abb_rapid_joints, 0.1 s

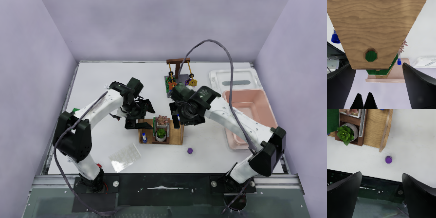R joints 48 88 88 -73 12 35, 209 -91 194, 34 7 -94, 20 -98 0, 71. L joints -29 97 75 -60 19 -115, 266 65 121, -4 -35 -94, 100 -8 -1, 84. Camera -174 6 948, 52 0 -86, 0 -100 0
T_ROB_R: MoveAbsJ [48.4,88.5,87.6,-73.0,11.8,35.1], vmax, fine, tool0;
T_ROB_R: g_MoveTo 71.5;
T_ROB_L: MoveAbsJ [-29.0,97.0,75.0,-60.1,19.1,-114.9], vmax, fine, tool0;
T_ROB_L: g_MoveTo 84.4;

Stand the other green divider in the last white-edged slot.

T_ROB_R: g_MoveTo 71.9;
T_ROB_L: MoveAbsJ [-27.0,96.9,82.4,-71.0,19.7,-105.6], vmax, fine, tool0;
T_ROB_L: g_MoveTo 85.4;
